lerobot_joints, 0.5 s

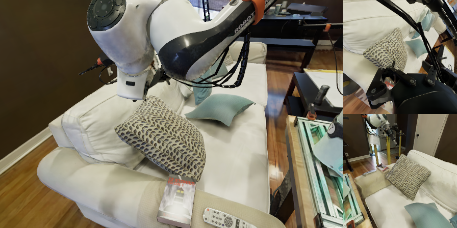R joints 27 21 0 -104 -43 107 -96, 599 128 680, 15 -65 -75, -65 -63 41, 89. Camera 336 594 961, 34 -74 -58, -92 -39 -4
{"j1.pos": 26.9, "j2.pos": 20.8, "j3.pos": 0.0, "j4.pos": -103.6, "j5.pos": -42.7, "j6.pos": 107.2, "j7.pos": -96.1, "grip.pos": 100}

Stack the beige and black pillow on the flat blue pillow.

{"j1.pos": 42.1, "j2.pos": 59.2, "j3.pos": -3.1, "j4.pos": -64.4, "j5.pos": -60.3, "j6.pos": 88.3, "j7.pos": -100.4, "grip.pos": 100}
